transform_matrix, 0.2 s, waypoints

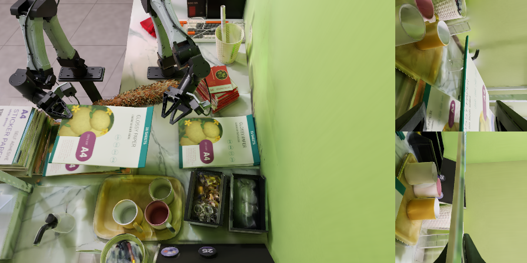R 358 -100 212, 52 86 -2, 6 -1 100, 6. L 388 255 251, 82 -49 -29, 11 -36 93, 58. Camera 828 345 1014, -45 0 -89, 0 100 0
right matrix: -0.854 0.057 0.517 0.358 0.517 -0.006 0.856 -0.100 0.052 0.998 -0.024 0.212; gripper: 0.006
left matrix: 0.562 0.114 0.819 0.388 0.792 -0.359 -0.494 0.255 0.238 0.926 -0.292 0.251; gripper: 0.058

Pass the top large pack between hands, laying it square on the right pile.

right matrix: -0.885 0.020 0.466 0.356 0.466 0.004 0.885 -0.122 0.016 1.000 -0.013 0.226; gripper: 0.000
left matrix: 0.689 0.035 0.724 0.374 0.717 -0.179 -0.674 0.217 0.107 0.983 -0.148 0.251; gripper: 0.059
